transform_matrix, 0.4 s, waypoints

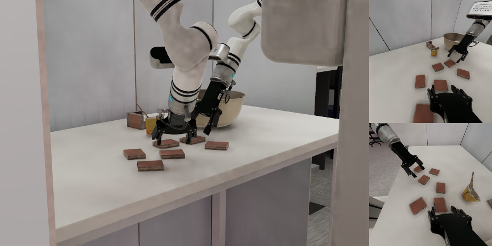R 370 -66 36, 2 58 -82, 100 -3 1, 63. L 277 120 52, 58 -41 -70, -58 -81 -1, 63. Camera -524 913 326, 68 -70 -21, -72 -70 0
right matrix: 0.019 1.000 0.020 0.370 0.815 -0.027 0.578 -0.066 0.579 0.005 -0.816 0.036; gripper: 0.063
left matrix: 0.570 -0.581 0.581 0.277 -0.413 -0.814 -0.409 0.120 0.710 -0.007 -0.704 0.052; gripper: 0.063

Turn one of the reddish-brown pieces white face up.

right matrix: 0.023 1.000 0.012 0.367 0.810 -0.025 0.585 -0.056 0.585 -0.003 -0.811 0.017; gripper: 0.062
left matrix: 0.571 -0.580 0.581 0.277 -0.412 -0.815 -0.408 0.120 0.710 -0.007 -0.704 0.052
